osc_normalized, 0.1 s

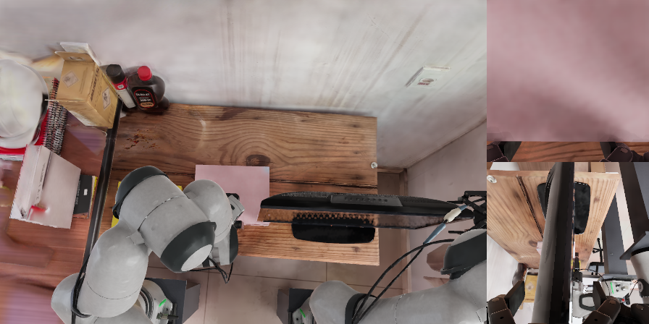R 306 -596 308, 2 82 -57, -100 1 -3, 80. L 261 59 15, -1 -2 -100, 3 -100 2, 89. Camera 135 -24 1401, 26 2 -97, 7 -100 0

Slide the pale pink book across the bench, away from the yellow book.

[0.000, 0.000, 0.000, 0.000, 0.000, 0.000, -0.81, 0.019, -0.003, 0.005, -0.005, -0.005, 0.006, -1.00]
